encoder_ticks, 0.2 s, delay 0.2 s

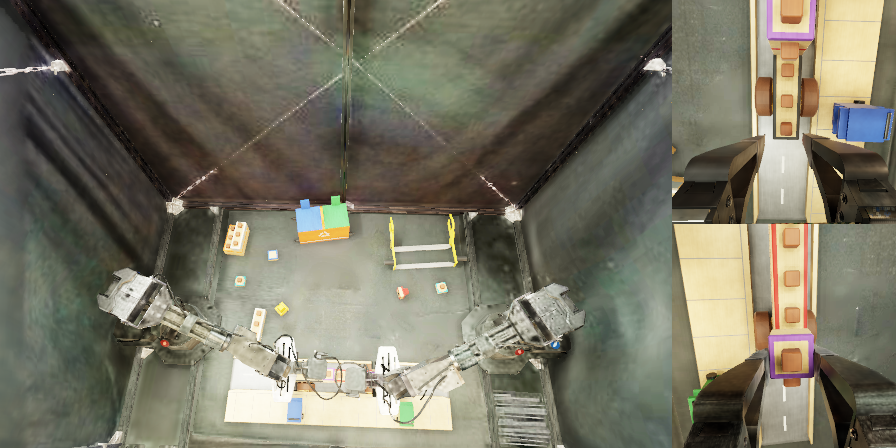R joints 25 1 16 -14 60 30, -132 -91 140, 11 27 -96, 99 1 11, 31. L joints -22 -1 26 5 54 -26, -122 128 103, 0 -19 -98, -100 -2 0, 35. Camera -224 7 1240, 44 1 -90, 3 -100 0
2336,2062,2234,1887,2735,2389,31,1797,2038,2345,2100,2659,1757,35

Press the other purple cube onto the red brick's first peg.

2336,2063,2234,1887,2735,2389,0,1795,2069,2357,2115,2623,1752,34
